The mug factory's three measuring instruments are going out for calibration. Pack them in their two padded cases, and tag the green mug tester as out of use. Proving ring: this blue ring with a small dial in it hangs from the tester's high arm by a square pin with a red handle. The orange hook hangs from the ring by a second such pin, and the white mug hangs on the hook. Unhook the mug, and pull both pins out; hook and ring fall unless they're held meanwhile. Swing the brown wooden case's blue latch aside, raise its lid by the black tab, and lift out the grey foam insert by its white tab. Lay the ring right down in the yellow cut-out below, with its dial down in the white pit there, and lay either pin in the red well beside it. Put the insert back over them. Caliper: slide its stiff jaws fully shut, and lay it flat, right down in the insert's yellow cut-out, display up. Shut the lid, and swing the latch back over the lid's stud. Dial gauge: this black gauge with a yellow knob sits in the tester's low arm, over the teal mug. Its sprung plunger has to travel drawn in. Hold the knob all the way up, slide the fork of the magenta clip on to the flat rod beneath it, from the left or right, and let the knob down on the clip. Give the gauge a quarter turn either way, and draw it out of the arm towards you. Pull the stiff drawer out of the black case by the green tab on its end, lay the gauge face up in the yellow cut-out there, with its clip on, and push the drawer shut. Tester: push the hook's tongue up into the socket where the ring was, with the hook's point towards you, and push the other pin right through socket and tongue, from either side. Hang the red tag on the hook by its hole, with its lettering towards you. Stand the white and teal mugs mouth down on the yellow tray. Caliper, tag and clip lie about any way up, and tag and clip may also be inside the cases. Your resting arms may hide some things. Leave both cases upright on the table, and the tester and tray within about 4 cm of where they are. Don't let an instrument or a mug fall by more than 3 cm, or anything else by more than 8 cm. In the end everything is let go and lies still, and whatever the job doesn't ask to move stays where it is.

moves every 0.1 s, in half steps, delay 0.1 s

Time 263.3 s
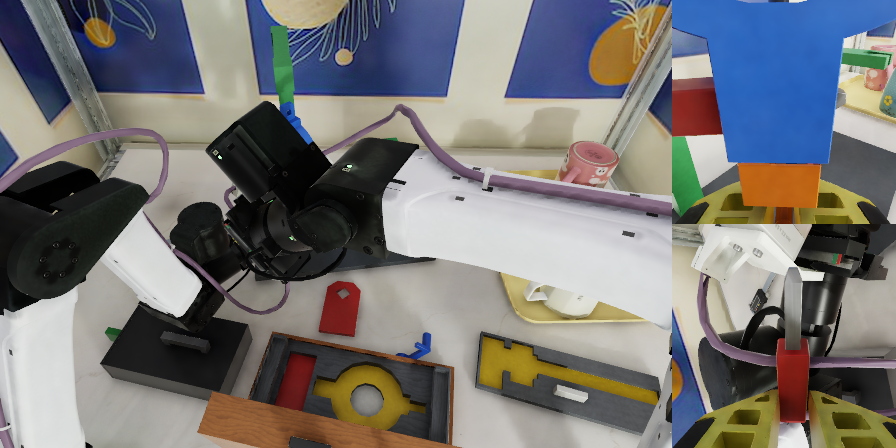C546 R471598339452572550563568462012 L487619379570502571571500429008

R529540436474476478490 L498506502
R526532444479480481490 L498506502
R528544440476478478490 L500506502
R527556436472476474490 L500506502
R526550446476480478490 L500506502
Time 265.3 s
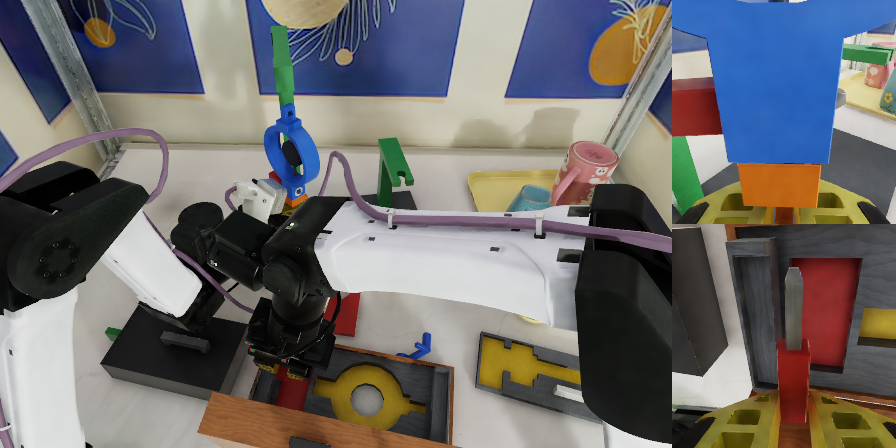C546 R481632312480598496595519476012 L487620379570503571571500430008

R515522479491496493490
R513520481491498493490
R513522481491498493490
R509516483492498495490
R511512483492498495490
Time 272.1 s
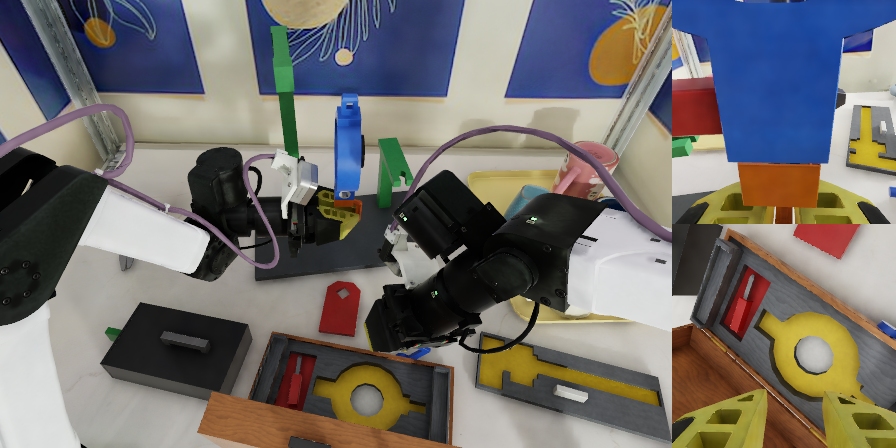C546 R513618316453588512585540535026 L508604356600503503503509400008

R496440528552454532500 L505494462494516504494
R492438531554454530500 L505490464496514504494
R492436533558456530500 L506488466496514502494
R488434535560456528500 L506488470496512502494
R489432537562458528500 L505496480496508502494
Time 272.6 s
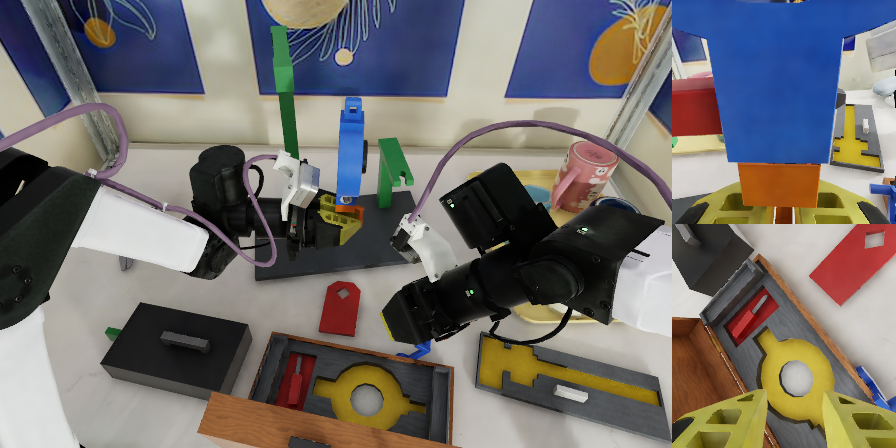C546 R516614320441578520570537561026 L509603353600505497497509400008

R485428539564458525500 L501504490496504502494
R485426539566458525500 L500508498
R483422541568460523500 L498506502
R485422541568460523500 L498504502
R485420541570462521500
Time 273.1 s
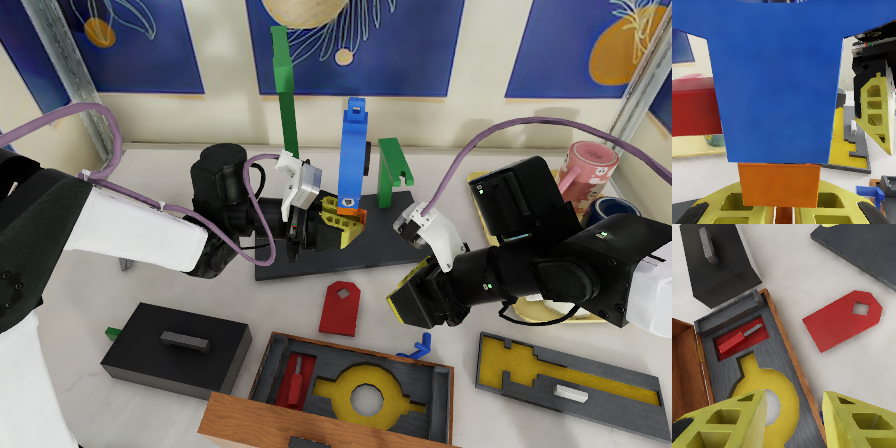C546 R516610327431567528554522581026 L509602351600505494494507400008

R485420543570462519500
R485422543571462517500
R485424543571462517500
R487430543571464515500
R487430543571466513500
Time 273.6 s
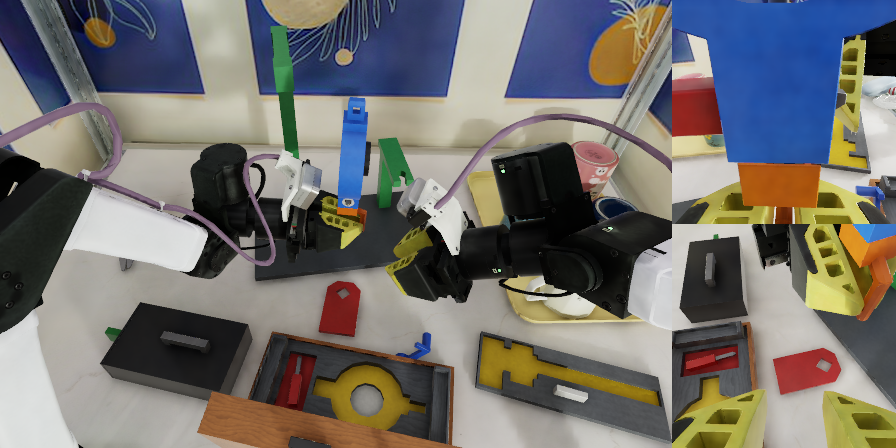C546 R515603335423553535538496592026 L509602351600505494494507400008

R489432541571466511500
R489432541571466511500
R491430541573468509500
R493428541575468509500
R495424538577470508500
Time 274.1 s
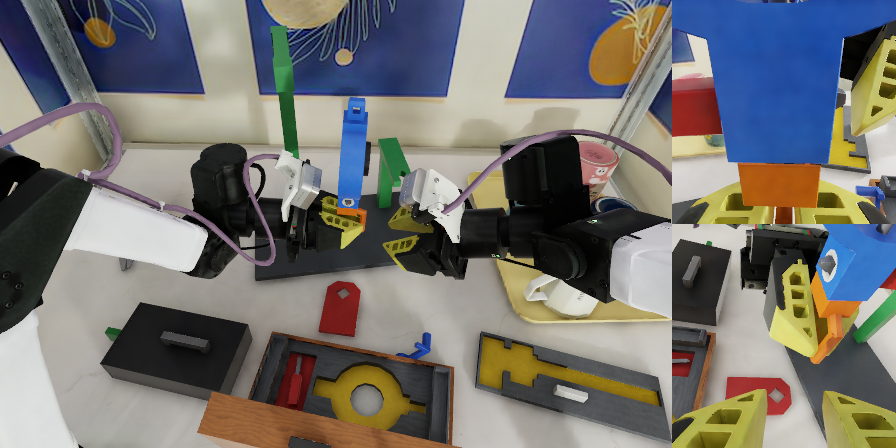C546 R514600343417541537525468592026 L509602351600505494494507400008

R495422538579470508500
R497422536579472506500
R496424534581472506500
R500424532581472506500
R502424530581472504500
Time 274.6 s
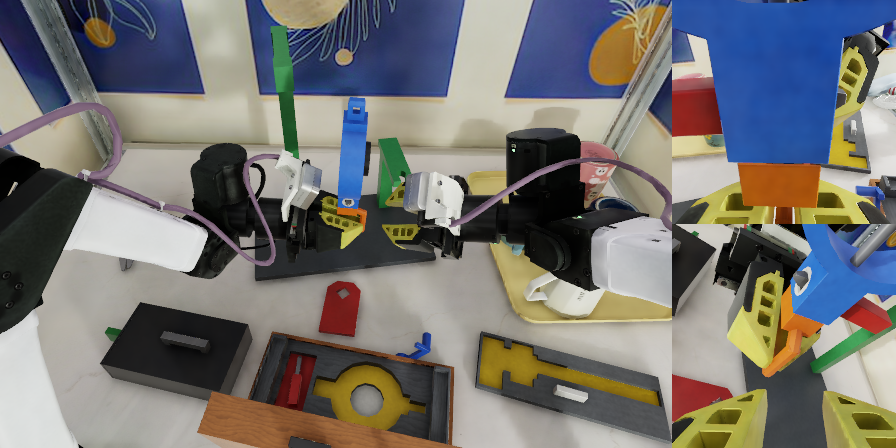C546 R514597350412530537513440579026 L509602351600505494494507400008

R504426526583474504500
R504428524582476502500
R505430520582476502500
R509436517582478500500
R511440513582478500500
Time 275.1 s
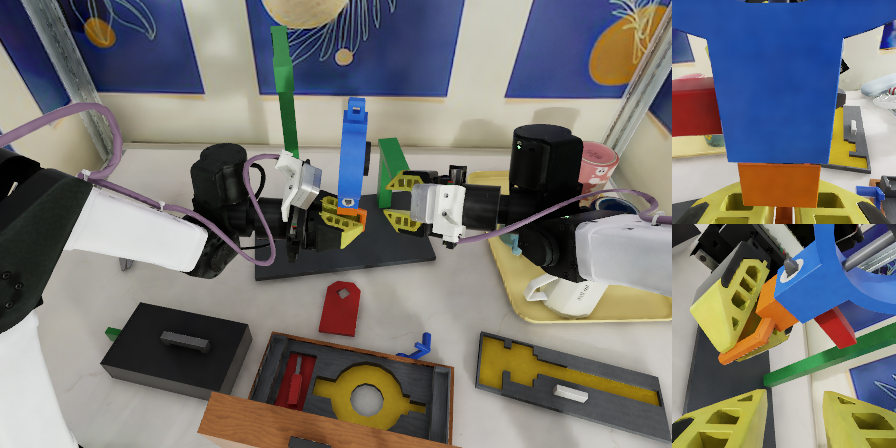C546 R515595356408518536505417555026 L509602351600505494494507400008

R513442509582478500500
R514448501580480498500
R516452497580480496500
R506458494566484497500
R496466494550486498500
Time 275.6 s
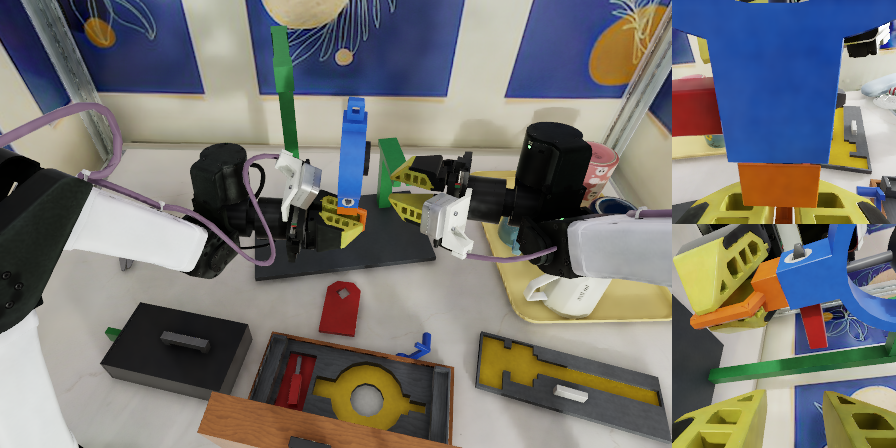C546 R517592359406508533499402521026 L509602351600505494494508401008

R490470495538490499500
R486472497530490500500
R484470497528492502500
R480470497526492502500
R484466499526494502500
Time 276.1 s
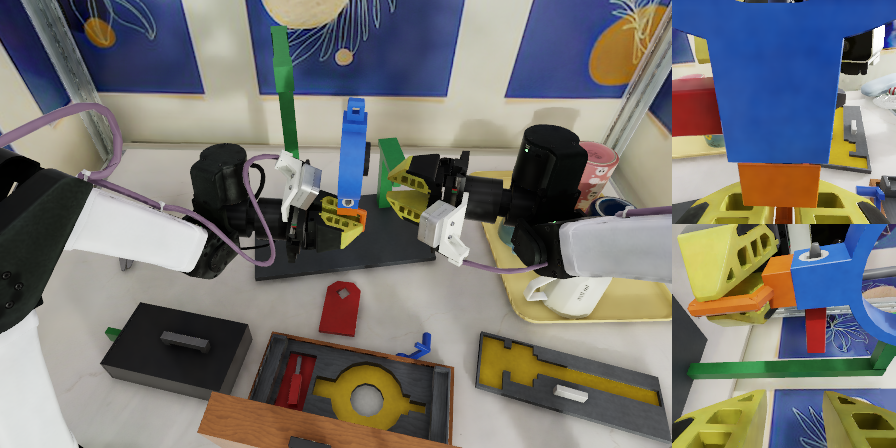C546 R515593360405505531497400509026 L509602350600505494494508401008

R492464501522496502500
R496464502520496503500
R496464500520496503500
R496464500518496503500
R498464500518496503500
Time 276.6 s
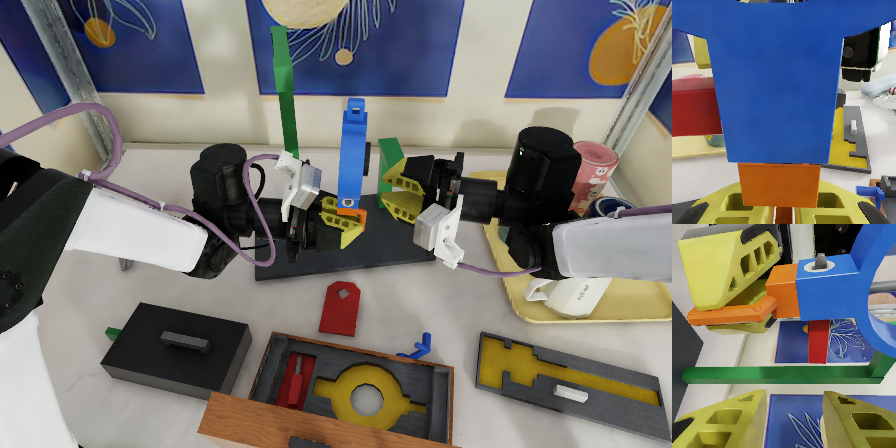C546 R514593359405504530497400506026 L509602350600505494494508401008

R498468500516496501500
R498478498512498501500
R500488496506498500500
R500494494
R500496494
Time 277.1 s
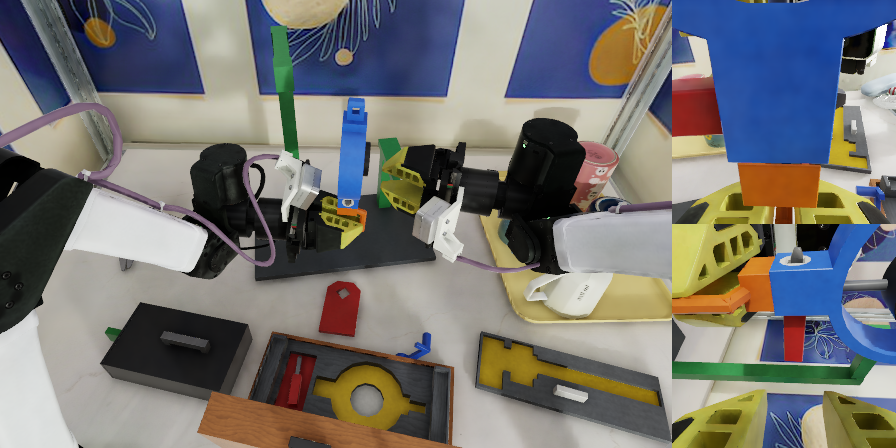C546 R514589360405502530498400498026 L509602350600505494494508401008

R500496494
R500496496
R500496496
R500496498
R500496498
hold
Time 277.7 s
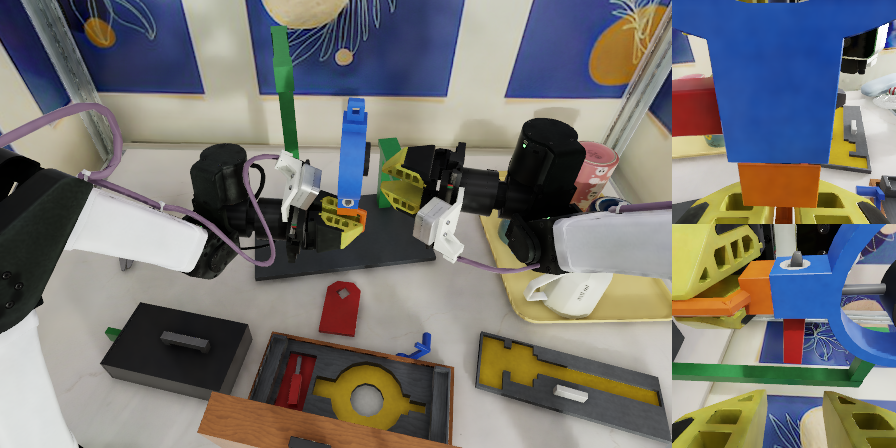C546 R514589360404501529498400498026 L509602350600505494494508400008

hold
hold
hold
hold
hold
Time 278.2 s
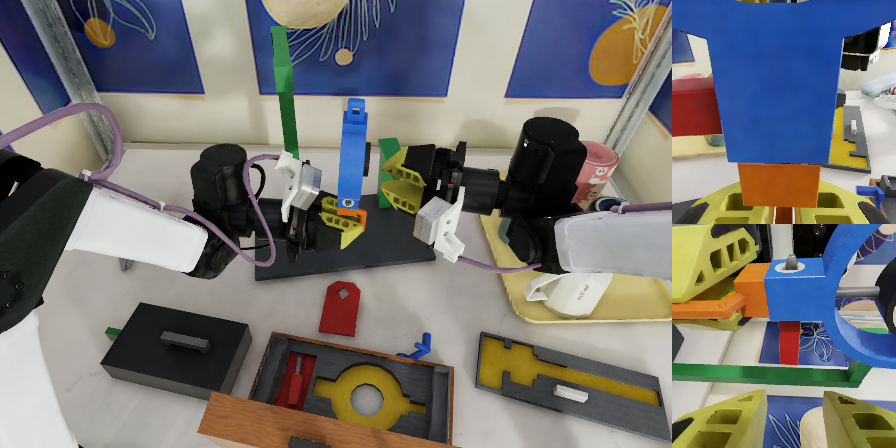C546 R514588360404502529498400498026 L509603350600505494494507400008

hold
R492506501496494506500
R484510503495490510500
R473510508495492510500
R467514516494496506500
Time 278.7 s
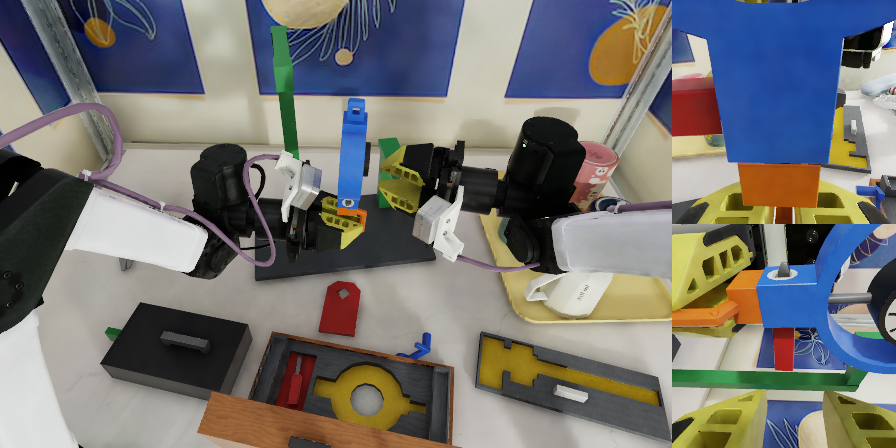C546 R512588359404500527500400499026 L509603350600505494494507400008

R467510516496500504500
R481506517498504504500
R485512521496506502500
R488518523494508502500
R484518523494506502500
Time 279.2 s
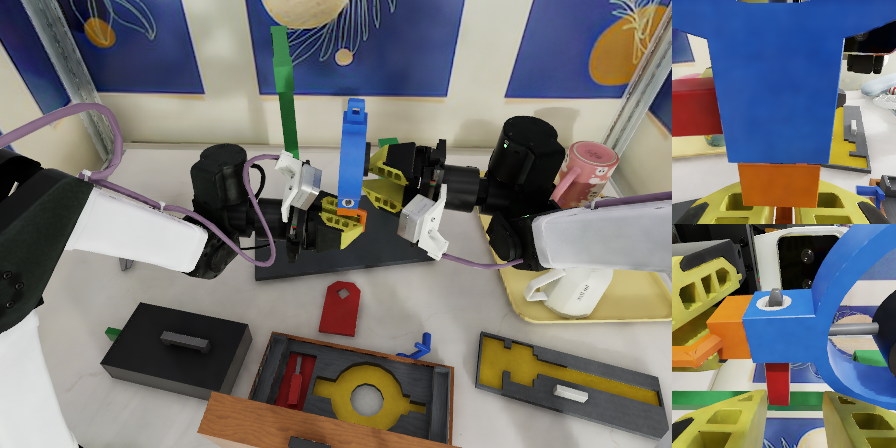C546 R507587359403498522502400498026 L509603350600505494494508400008

R483518521494506502500
R479516520496504502500
R479514516
R483512513
R487512511
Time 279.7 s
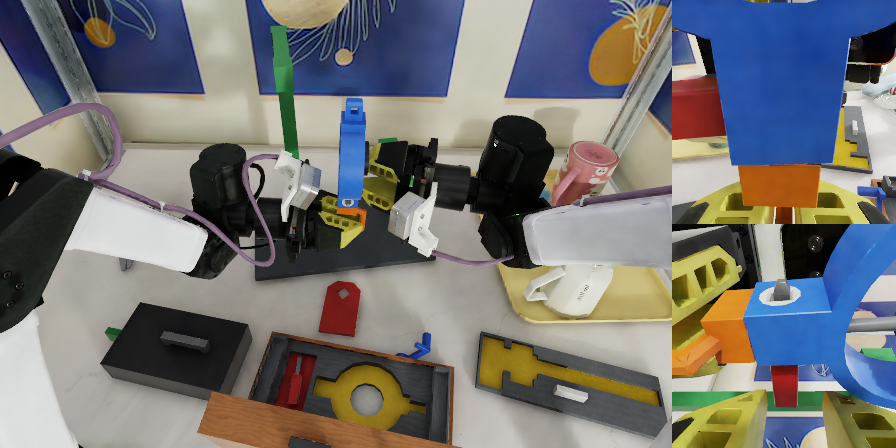C546 R505588361403498524502400499026 L509602351600505494494508401008

R489512509
R489512509
R488512507
R488512507
R492510507
R496504504
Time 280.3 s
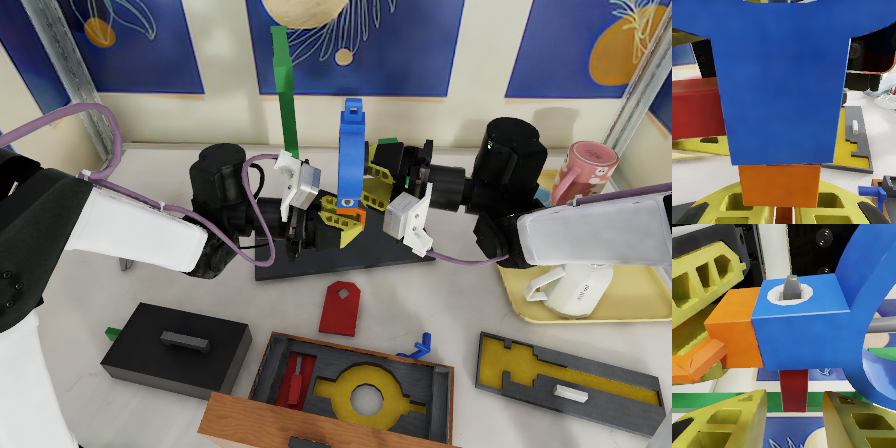C546 R503589361403498524502400501026 L509602351600505494494509401008

hold
hold
hold
R500498502500500500479
R500498502500500500479
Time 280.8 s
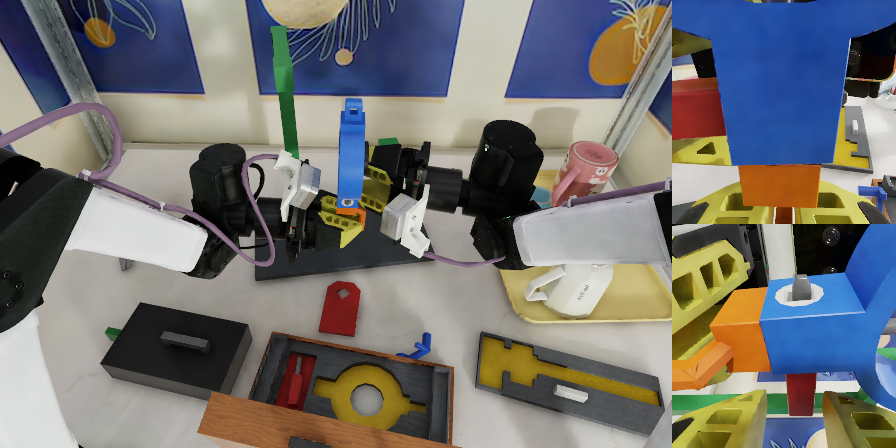C546 R503589362403498524503400501021 L509602351600505494494508401008

R502502502500502500491
R504500502500502500494
R504500502500502500494
R504500502500502500495
hold
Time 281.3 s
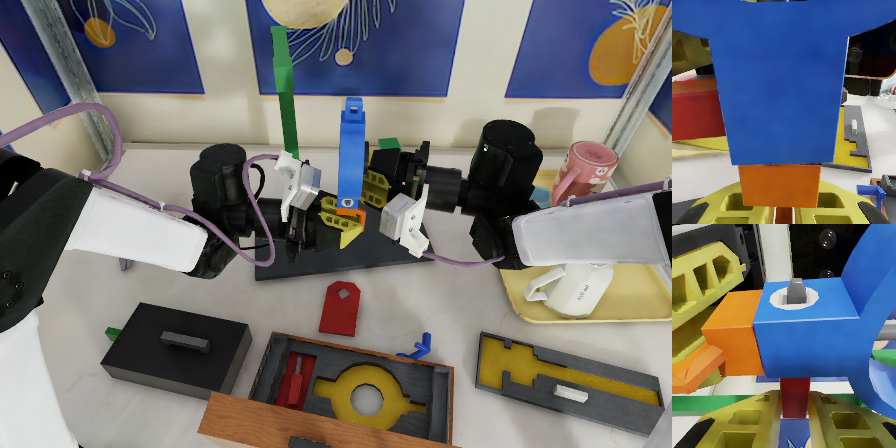C546 R503589362403498524503400500012 L509603351600505494494508400008

hold
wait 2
R511500509500506500490 L503498492502504500494
R519500519500510500490 L505498482502508500494
R517500517500510500490 L505498484502508500494
R513500513500508500490 L503498484502508500494
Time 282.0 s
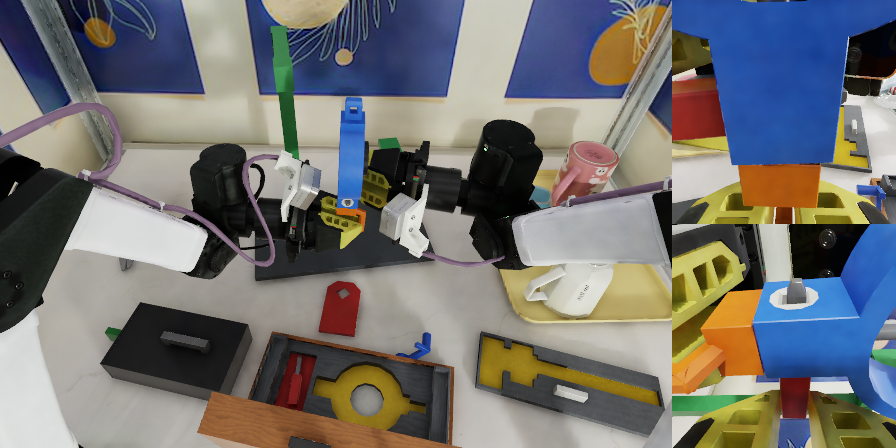C546 R503589362403498524503400500012 L509603351600505494494508400008

R513500517500506500490 L503498484502508500494
R514500523500506500490 L503498484502508500494
R514500529500506500490 L503498484502508500494
R515498535500506500490 L505498484502508500494
R513496537 L505496486502506498494
R513496537 L503496488504506498494
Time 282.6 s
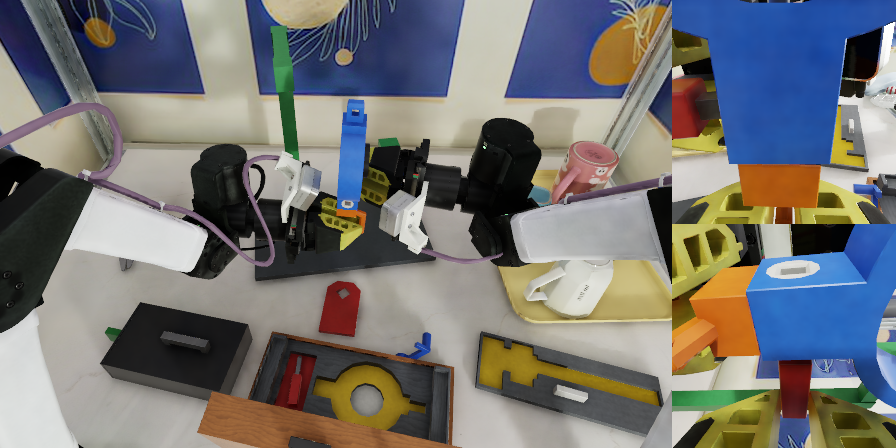C546 R503590364403497525503400500012 L509603350600505493492507401008

R511498535498502500490 L502496496502502498494
R508500533498498498490 L500496502502498500494
R506502530 L500496506
R506512524494496496490 L499496510502494500494
R506522522490494497490 L499494512502494498494
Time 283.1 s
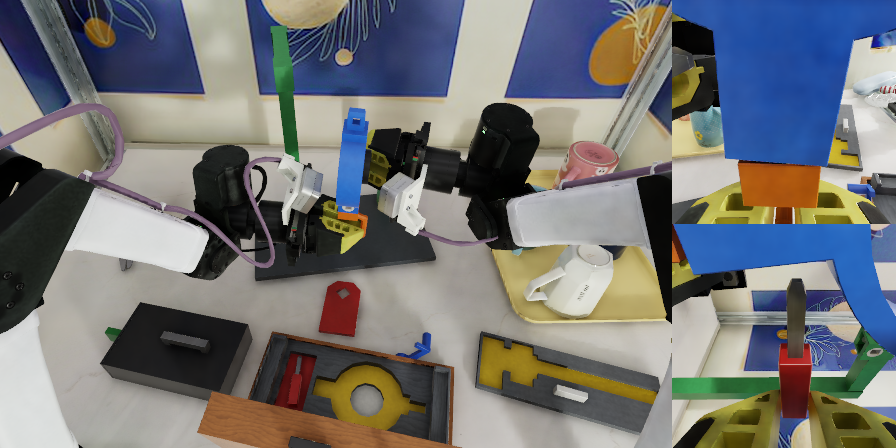C546 R503586370404495527504400496012 L510603349599506491490507401008

R506526522488494497490 L497494514502492498494
R508526522488494497490 L497494516502492498494
R507524514490496497490 L497494516502492498494
R507520508490496497490 L497492516502492498494
R506520506490496495490 L497492516502492498494
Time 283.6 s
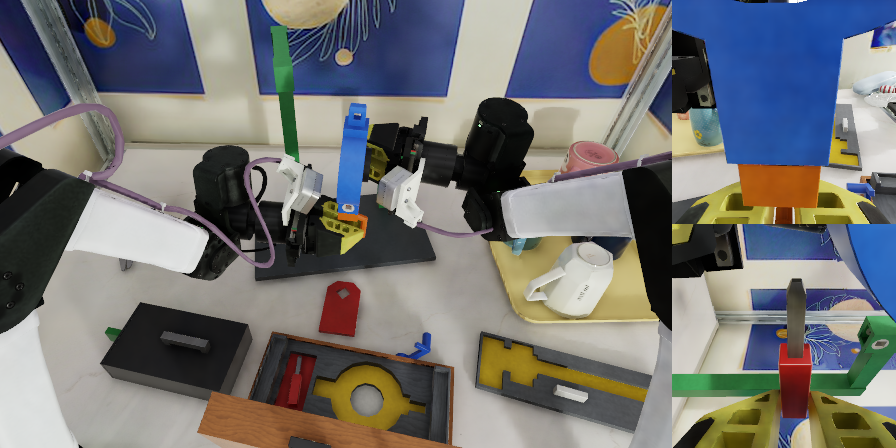C546 R503586373404495526504400496012 L510603349599506491490506401008

R506520506490496495490 L497492516502492498494
R508522505490496497490 L497492516502492498494
R508522503490496497490 L497492516502492498494
R506522504492496497490 L497492514502494498494
R502516502492498497490 L499494512502494498494
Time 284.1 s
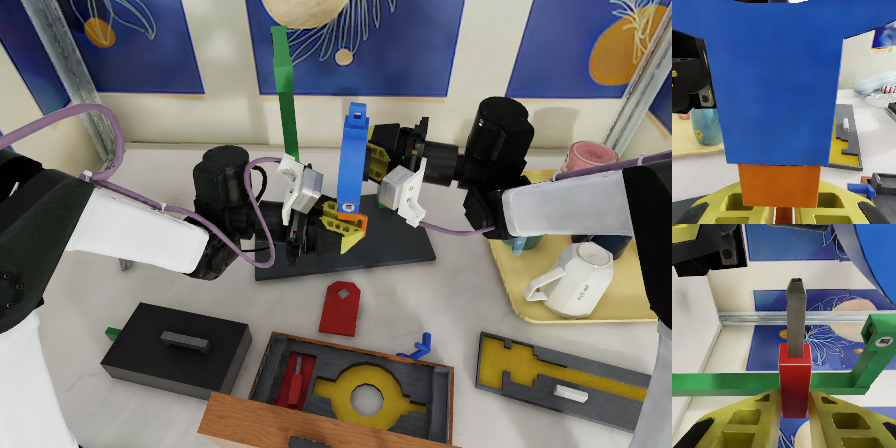C546 R504587373403496525504400498012 L510603349599506491491506401008

R500508500 L501494508
L500496506
hold
R500496500
R500496500
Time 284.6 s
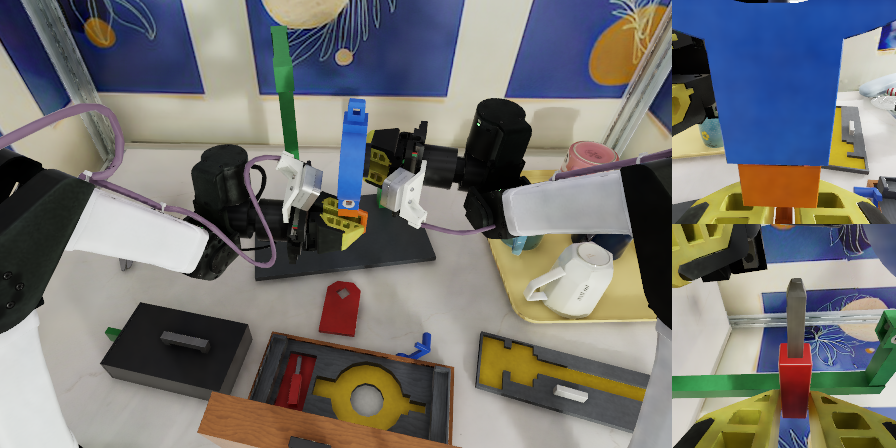C546 R504589373403498524502400502012 L510603350600505493493507400008

R500496500
R500496500
hold
R502496500
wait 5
R527496488498506498490
R552496474494512496490
R571500455483524493490
R574498439479530489490
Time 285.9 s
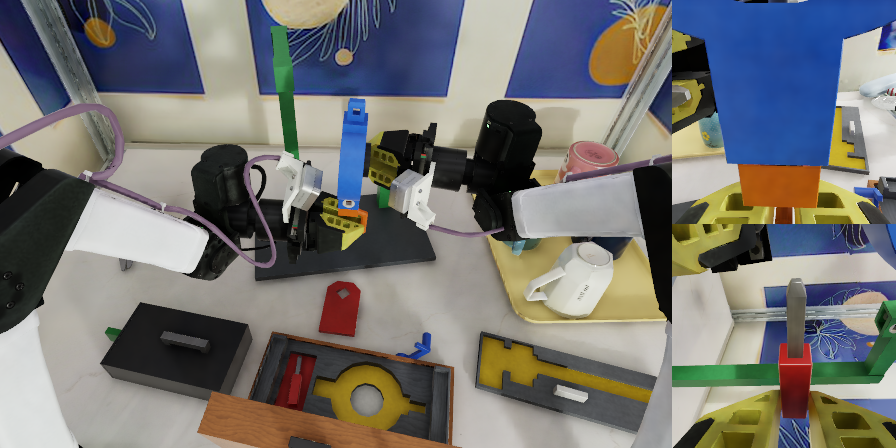C546 R509590372404500528501400504012 L510603350600505493493507400008

R547500451483524491490
R545518457477528490490
R551544458469534488490
R546552467471530488490
R547548462473532488490
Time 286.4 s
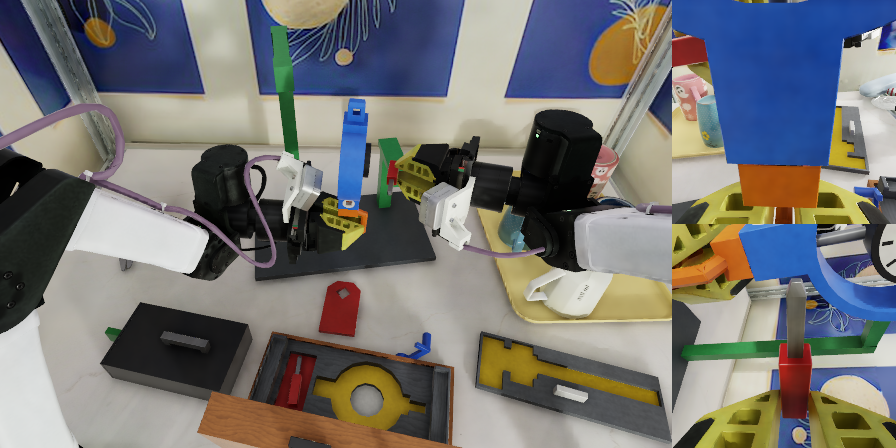C546 R520589360410510543497401515012 L510603350600505493493507400008

R551554460471536486490
R544556465473530490490
R547558462473532488490
R549566462469534486490
R542562465473528488490
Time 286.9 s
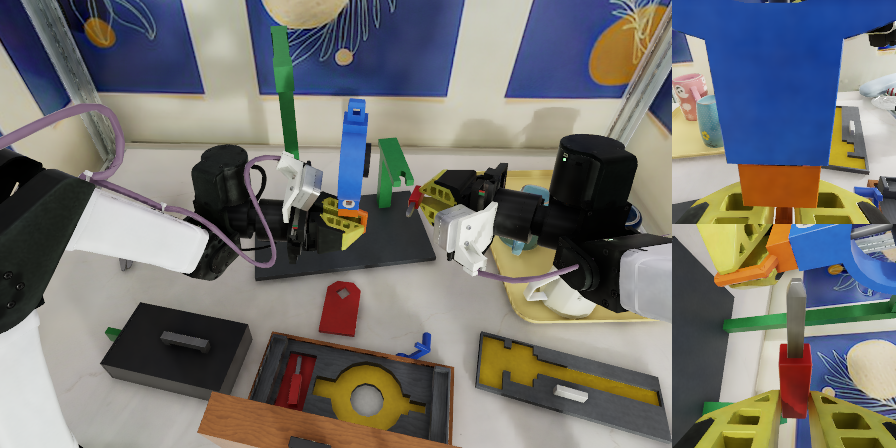C546 R527594354419520555494404527012 L510603350600505493493507400008

R543562463471530488490
R549572462467534488490
R555584456461540487490
R555584456459542485490
R551582462457544485490
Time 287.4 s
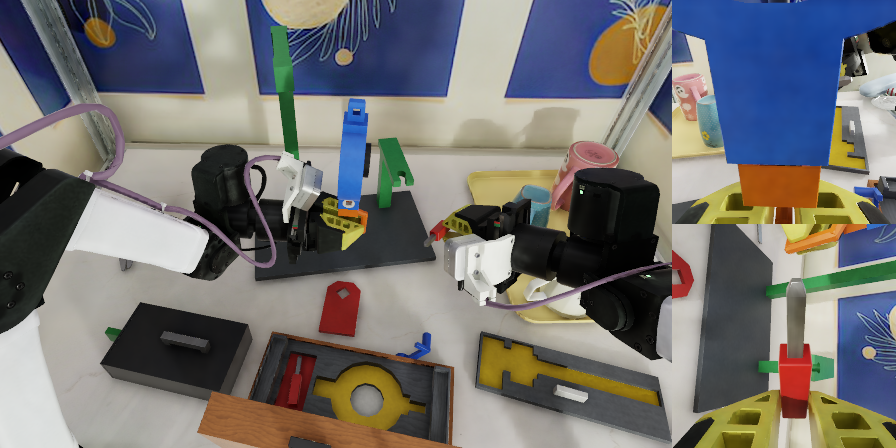C546 R535602347433535565493410542012 L510603350600505493493507400008

R549584462455544485490
R543582463453542487490
R541578463453542487490
R538570469453542487490
R532556474455540487490
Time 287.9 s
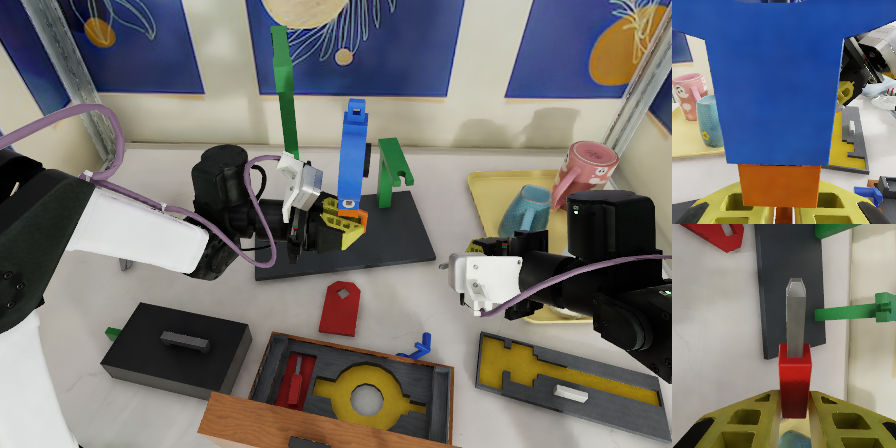C546 R544614342454557568499423564012 L510603350600505493493507400008

R527536484459540487490
R522528492459540487490
R518528495459540487490
R514528495457540487490
R510528495457540485490
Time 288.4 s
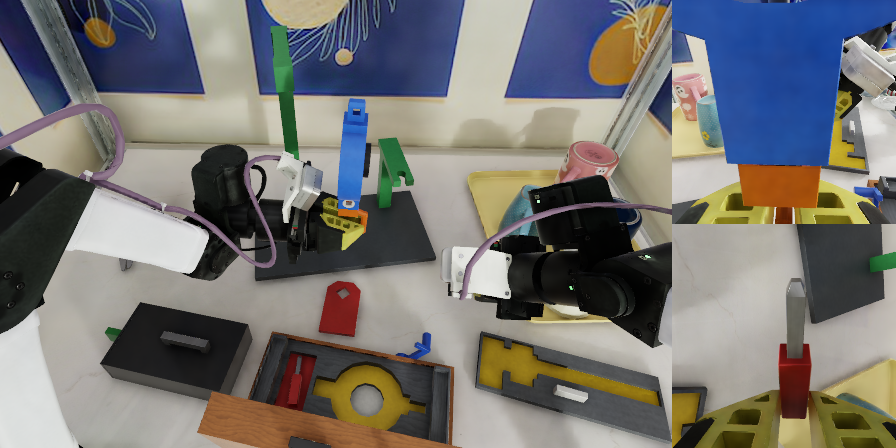C546 R547620341473577559508441581012 L510603350600505493493507400008

R506528498457540485490
R502530496457540485490
R500534496455538485490
R496536494455538485490
R495538492455538483490
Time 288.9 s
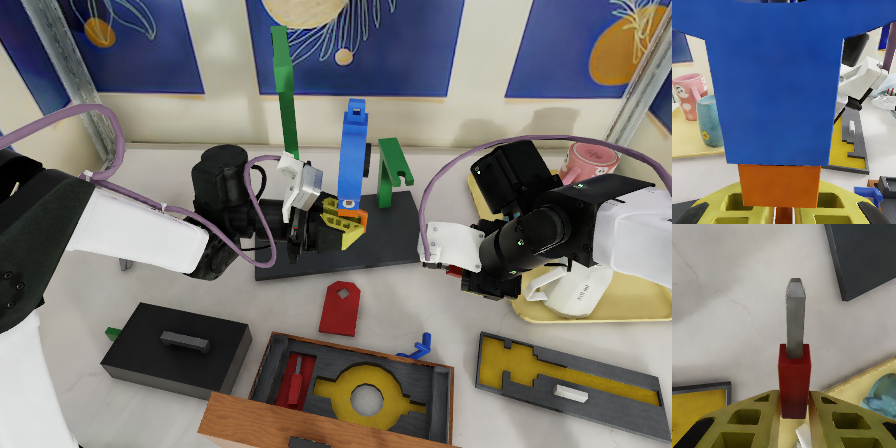C546 R546623345490591540523463590012 L510603350600505493493507400008

R495542486455536481490
R495546482454536479490
R498548478454536479490
R500548474452536477490
R504546468452534475490
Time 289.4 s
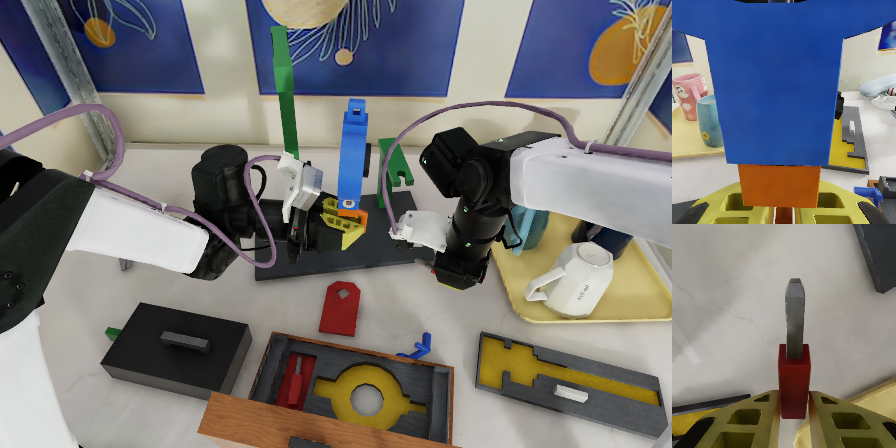C546 R542630349503598517540483590012 L510603350600505493493507400008

R505546462452534475490
R509542457460526479490
R511538455469518482490
R509530455477510486490
R507526463481506487490
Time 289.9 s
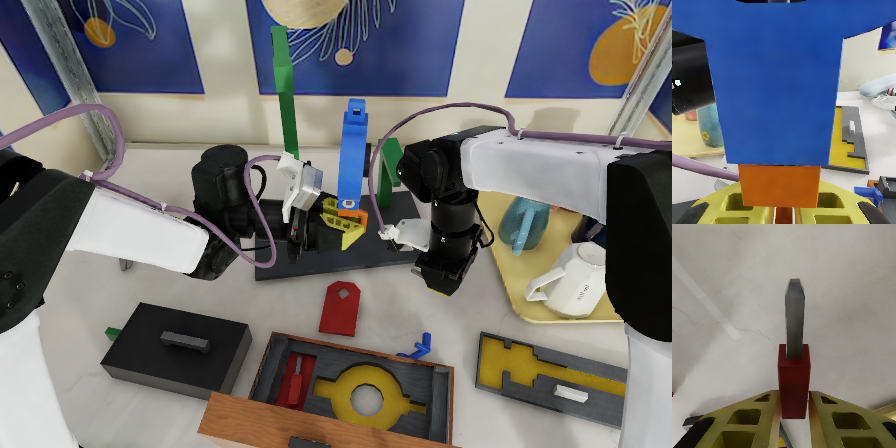C546 R542638349512599497553496584012 L510603350600505493493507400008

R504526468483504489490
R504528468483504489490
R504528470485502489490
R502526470485502491490
R502520472487500491490
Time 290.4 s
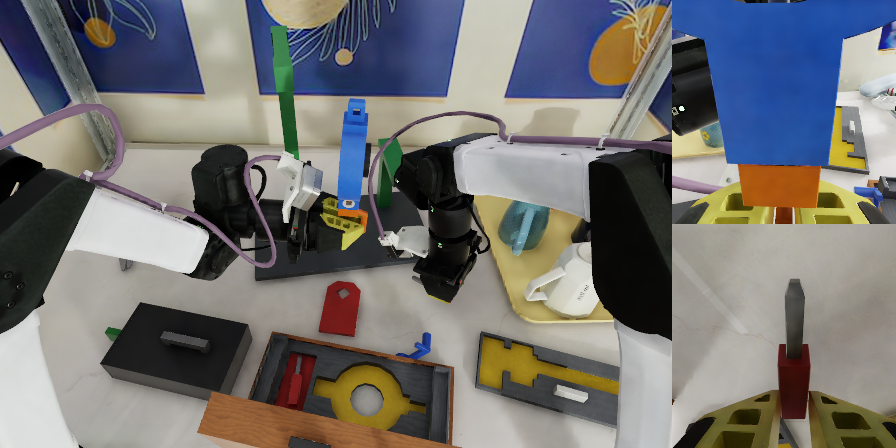C546 R542641348513599493556498583012 L510603350600505493493507400008

R502518472487500491490
R502514474487500493490
R502514474489500493490
R502514474489500493490
R502512474489500493490
R502512474489500493490
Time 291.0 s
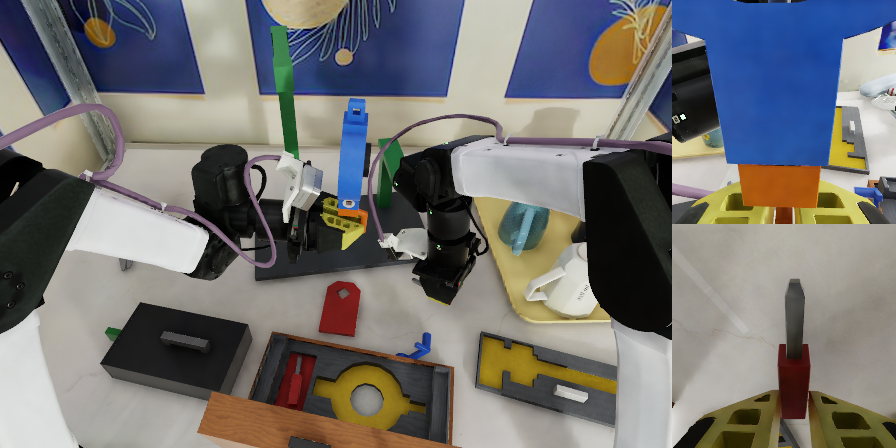C546 R542642347514599492556498583012 L510603350600505493493507400008

R504508478489500493490
R507504481492500495490
R509502487496500496490
R506500494
R506500496
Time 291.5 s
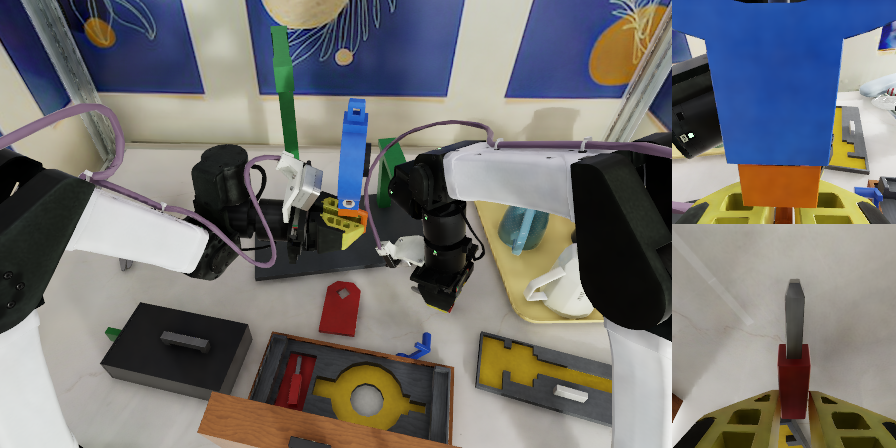C546 R542644345516598488556501583012 L510603350600505493493507400008

R504498498
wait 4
R500496502
R498496502
R498496502
R498496502
R498496502
R498496502
R498496502
R500496502
R496506506504498502490
R495512510506496504490
R495512510506496504490
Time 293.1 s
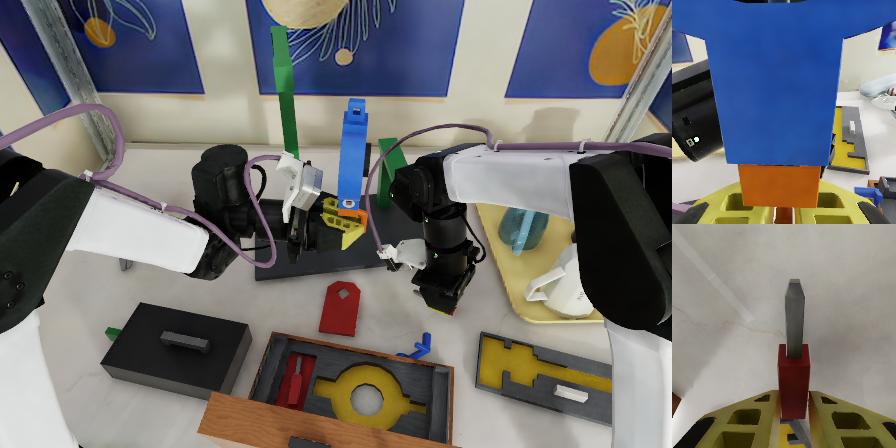C546 R543644343518598487556501583012 L510603350600505493493507400008

R493514515508496503490
R491516517508496505490
R491516517508496505490
R493516515508496503490
R493518515506496504490
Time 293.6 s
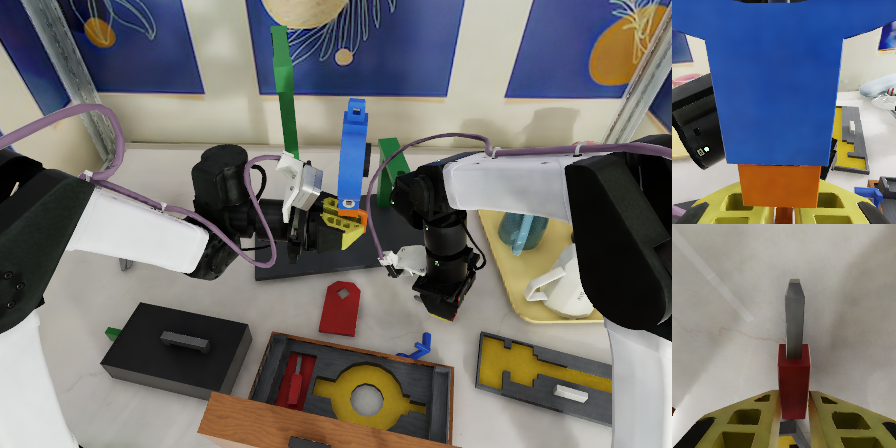C546 R543647343518598487556501583012 L510603350600505493493507400008

R493514513506496504490
R493512515504496504490
R493508515504496504490
R493508515504496504490
R493508515504496504490
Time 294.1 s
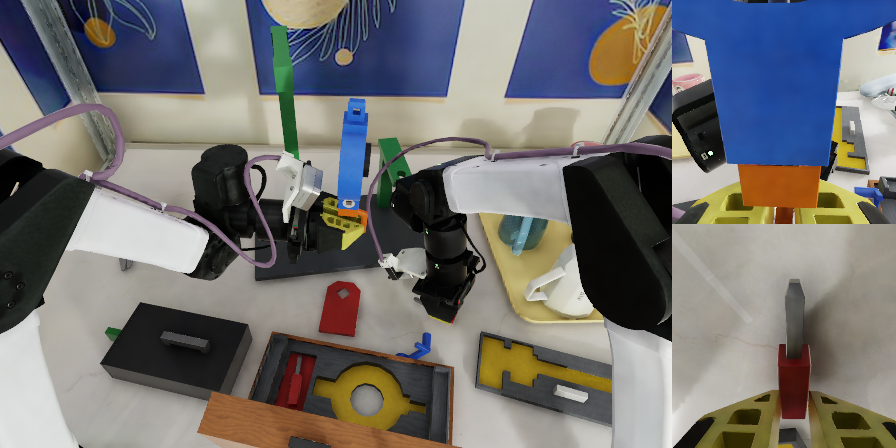C546 R543648343517598488556500583012 L510603350600505493493507400008

R493508515504498504490
R495508510
R495506508
R496506504
R498504502
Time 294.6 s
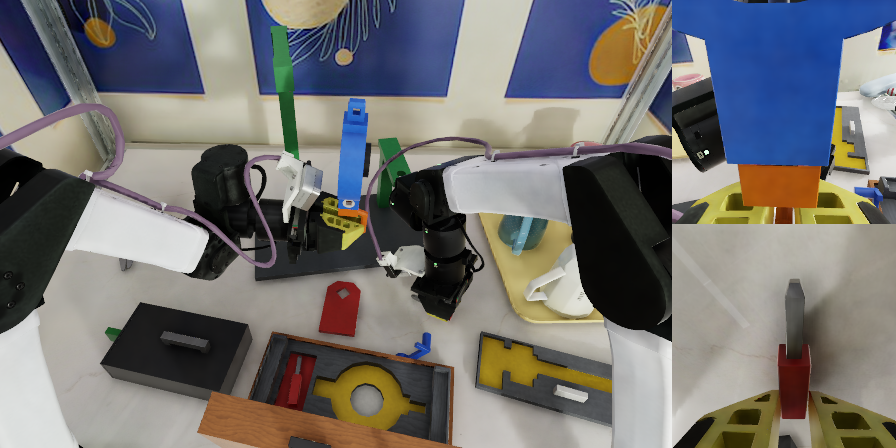C546 R543648344516598490555499583012 L510603350600505493493507400008

R500504500
R500504500
R500504500
R500504500
R500504500
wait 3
R500502500500500498520
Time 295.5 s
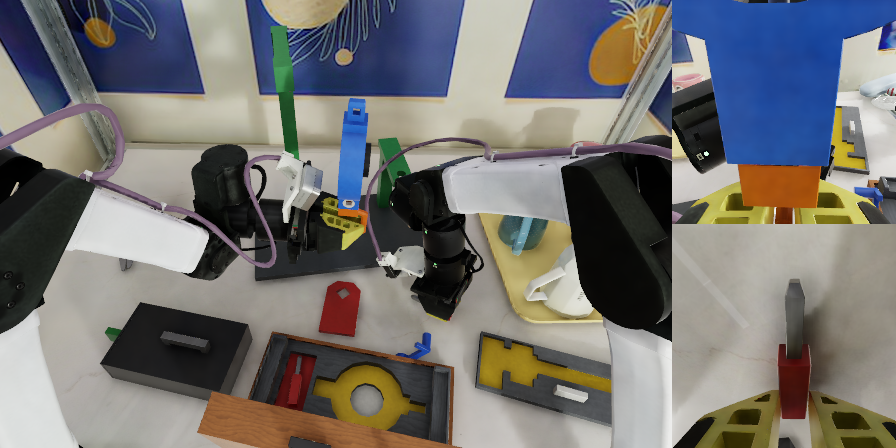C546 R543649344516598490555499583012 L510603350600505493493507400008

R500502500500500498520
R500500500500500500515
R498496502
R498494502
R498494502
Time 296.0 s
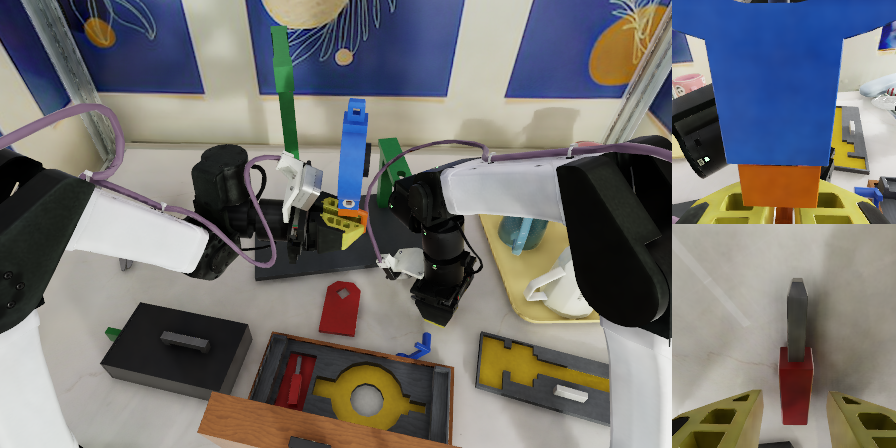C546 R543650344517598489555500583030 L510603350600505493493507400008

R498494502
R498494502
R498494502
R500494502
R500480498500500500500
R502464496498500498500
R510436497500500496500
R522416494502502494500
R525426486500502494500
R552440476501502486500
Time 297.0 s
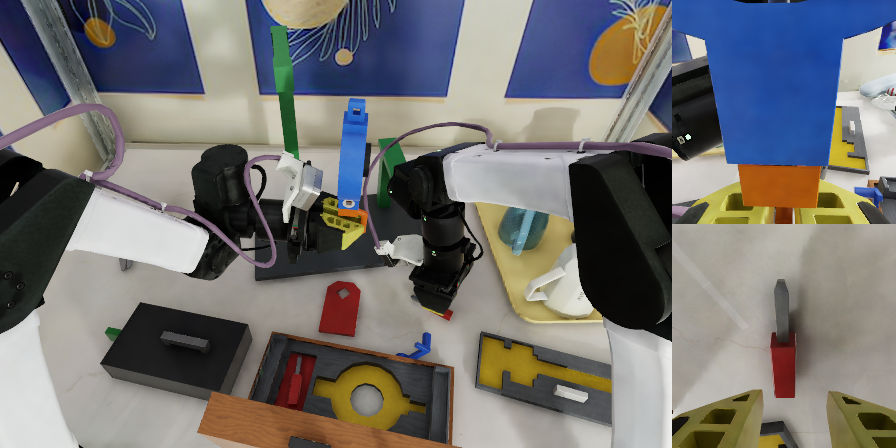C546 R542643347516598492555498583030 L510603350600505493493507400008

R580460466500502476500
R603470458500502470500
R591478459498500472500
R581470452502494472500
R574460442504488470500
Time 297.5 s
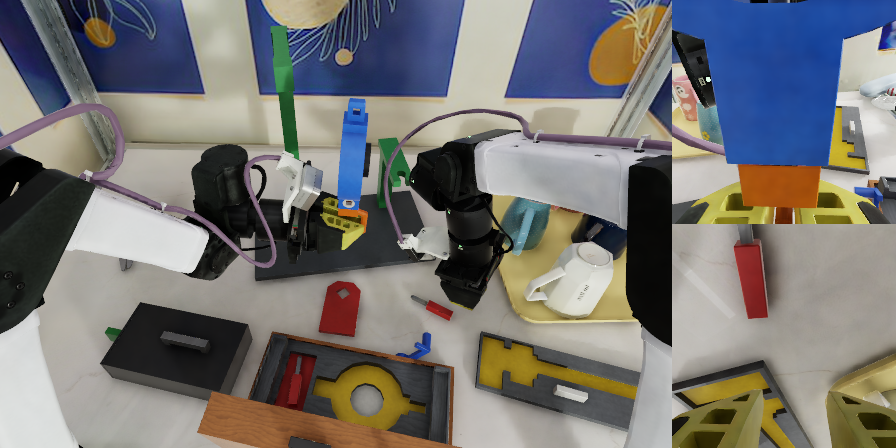C546 R552636344524597496556490582030 L510603350600505493493507400008

R575454430506484468500
R561442429512476465500
R549438424514468465500
R532454440508472469500
R522454446508468473500 L509508507498486502494
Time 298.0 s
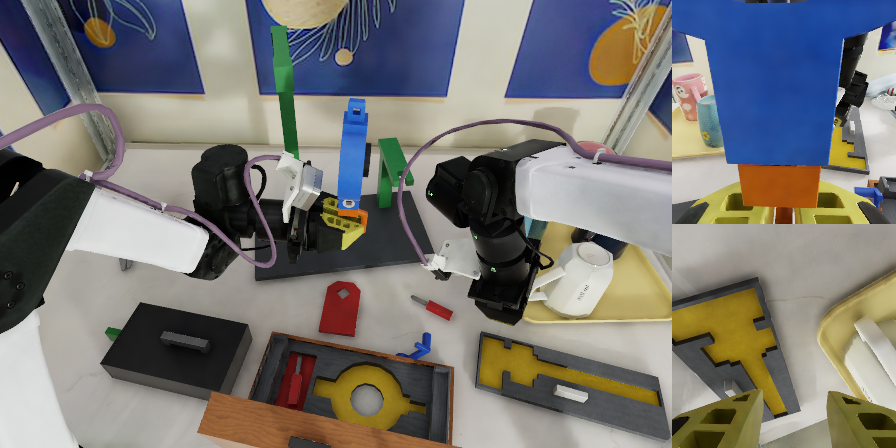C546 R561626333537592509543474586030 L510603350600505493493507400008

R515456453508464473500 L515514515496470502494
R502450450510456473500 L522520520494456504494
R495442456514452477500 L525526516492450505494
R490440471514452477500 L527520512494448502494
R486442479513454479500 L525508518498446500494
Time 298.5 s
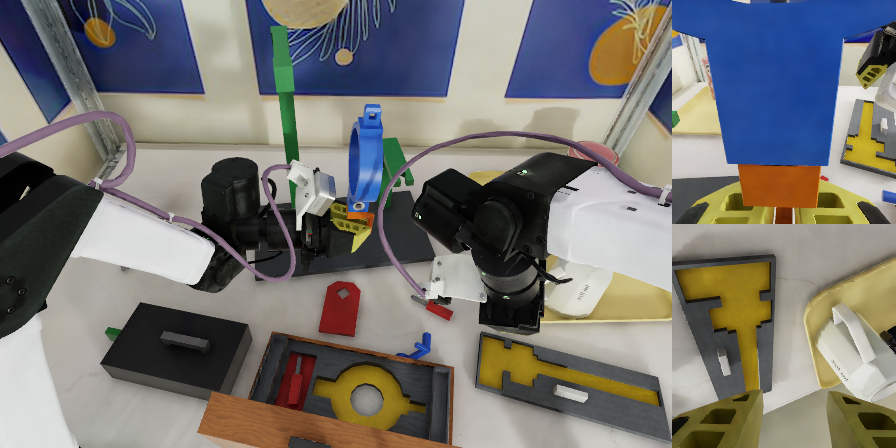C546 R557616326539587529517462591030 L513608354599510512512503401008

R477442490513452479492 L520498525500444498494
R466432500515452481492 L518490527502442496494
R478444508513466487495 L507482520505456492494
R475442514515470487500 L505480518505460492494
R471442516515468487500 L505482520505458492494
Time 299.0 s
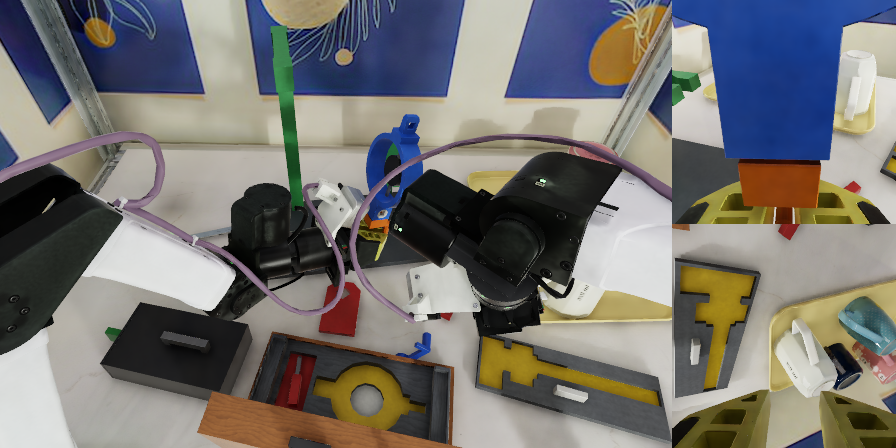C546 R548606325533582546489455589023 L518614357590517539539500408008

R465442517515468489500 L507480516505462492494
R462440523515468489500 L511484511505464492494
R458440529513468487500 L511488513505464492494
R448438534515468487500 L511490517503462492494
R443440540515468485500 L513488519503462490494
